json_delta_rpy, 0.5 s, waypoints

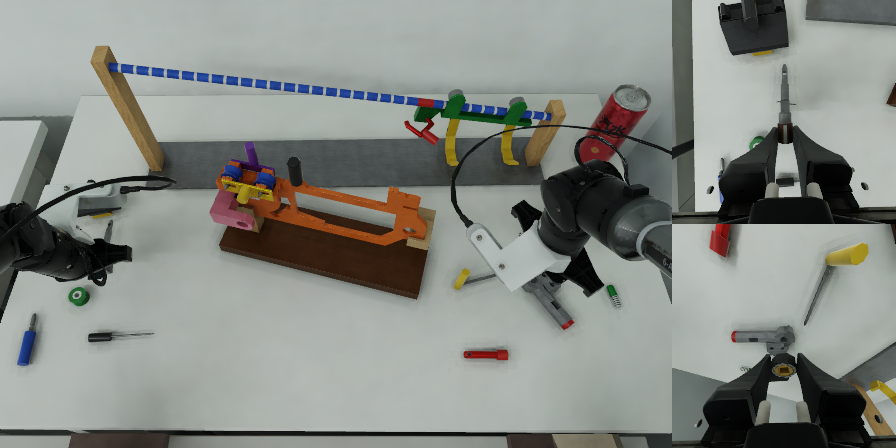R 300 -291 68, 12 -20 -97, 86 50 0, 30. L 303 353 52, 30 3 -95, 8 -100 -1, 18. Camera -4 -7 705, 50 2 -87, 1 -100 -1

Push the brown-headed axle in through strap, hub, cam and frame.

{"right": {"position": {"x": -3.2, "y": 7.2, "z": -11.2}, "rotation": {"roll": -0.3, "pitch": -1.3, "yaw": 0.5}, "grip": 0.20}, "left": {"position": {"x": -0.2, "y": 0.7, "z": 0.0}, "rotation": {"roll": 0.0, "pitch": -0.1, "yaw": 0.1}, "grip": 0.04}}
